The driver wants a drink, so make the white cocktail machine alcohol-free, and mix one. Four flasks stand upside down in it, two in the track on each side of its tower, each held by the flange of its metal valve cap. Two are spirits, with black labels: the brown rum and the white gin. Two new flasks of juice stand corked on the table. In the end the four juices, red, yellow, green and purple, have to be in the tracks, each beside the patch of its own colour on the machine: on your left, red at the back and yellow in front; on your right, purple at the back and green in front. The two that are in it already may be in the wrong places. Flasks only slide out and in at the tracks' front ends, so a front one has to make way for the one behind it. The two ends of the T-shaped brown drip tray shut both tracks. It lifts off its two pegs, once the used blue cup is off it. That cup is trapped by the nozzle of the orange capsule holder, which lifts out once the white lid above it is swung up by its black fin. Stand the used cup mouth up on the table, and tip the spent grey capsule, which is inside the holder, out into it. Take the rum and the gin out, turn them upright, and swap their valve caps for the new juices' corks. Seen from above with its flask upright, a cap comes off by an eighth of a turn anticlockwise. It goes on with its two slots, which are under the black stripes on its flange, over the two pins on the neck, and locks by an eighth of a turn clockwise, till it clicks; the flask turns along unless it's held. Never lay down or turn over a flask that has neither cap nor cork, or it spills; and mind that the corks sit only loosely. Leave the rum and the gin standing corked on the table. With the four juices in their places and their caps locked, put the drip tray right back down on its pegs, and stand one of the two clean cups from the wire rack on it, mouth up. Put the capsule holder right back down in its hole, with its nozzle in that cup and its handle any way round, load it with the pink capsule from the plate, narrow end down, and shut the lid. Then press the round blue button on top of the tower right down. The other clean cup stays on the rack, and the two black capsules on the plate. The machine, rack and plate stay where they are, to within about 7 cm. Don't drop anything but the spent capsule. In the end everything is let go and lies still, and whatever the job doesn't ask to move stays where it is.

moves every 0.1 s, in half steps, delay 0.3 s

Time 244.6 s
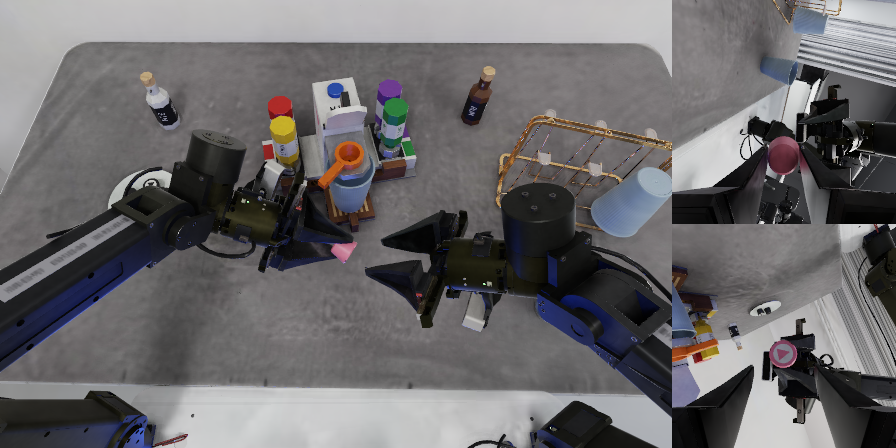C562 R513623303414543527457464417052 L504627307593534484537409521028

hold
hold
hold
R477508508
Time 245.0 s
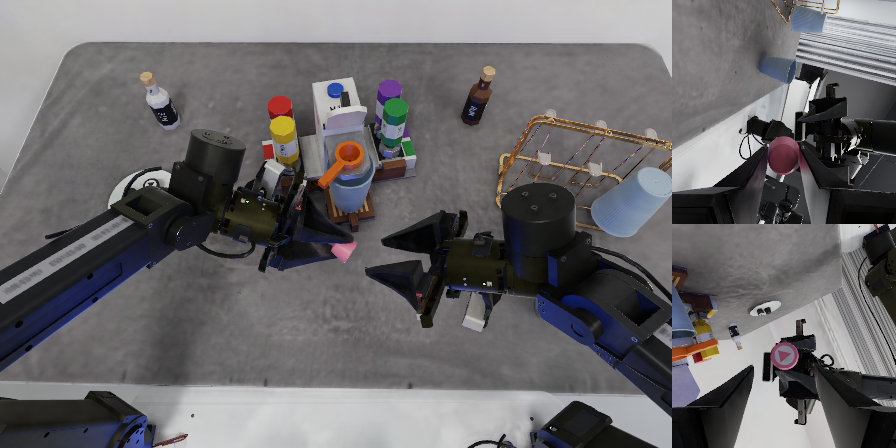C562 R513623303414543527457464417052 L504627307593533484536409521028

R454516515500498500500
R450518519
R456514517
R473504512
R490498507
R497496503499500501460
